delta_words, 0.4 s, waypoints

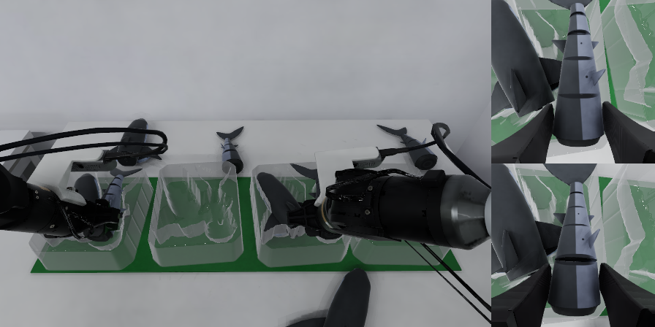R 143 429 308, 11 84 53, 99 -14 0, 44. L -243 424 292, 14 88 46, 99 -13 -6, 46. Camera 507, 0 70 72, 100 0 0

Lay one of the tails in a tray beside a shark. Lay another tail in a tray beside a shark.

R right 1 down 2 near 2 tipnear 1 open 10 L right 5 down 4 near 8 tipnear 2 tipright 2 open 15
